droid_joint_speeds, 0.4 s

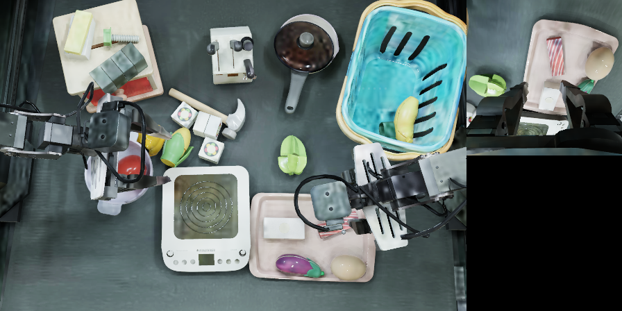R joints 13 -19 46 -1 46 2, -64 -192 100, -5 26 -96, -98 -20 0, 39. L joints 0 -21 58 -1 -5 -1, 2 105 144, 0 -84 -55, 100 1 -2, 61. Camera -157 -12 851, 23 1 -97, 2 -100 -1

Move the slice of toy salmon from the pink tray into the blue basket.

[0.14, 0.25, 0.17, 0.00, -0.42, -0.01, 0.34, 0.00, 0.00, 0.00, 0.00, 0.00, 0.00, 0.00]
